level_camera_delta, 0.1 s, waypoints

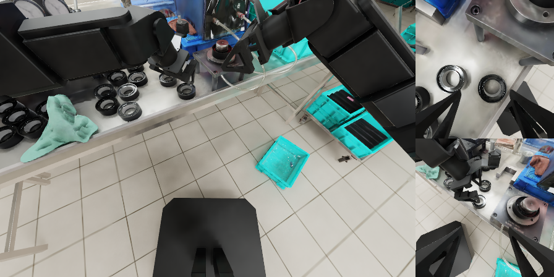R 66 191 348, -67 67 32, 43 0 90, 85. L -86 280 390, 19 91 36, 88 0 -47, 87. Base. Camera 343, 1 87 49, 100 -2 0

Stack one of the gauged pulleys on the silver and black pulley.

R501501500500499500501 L491500508500516500501 B500500500
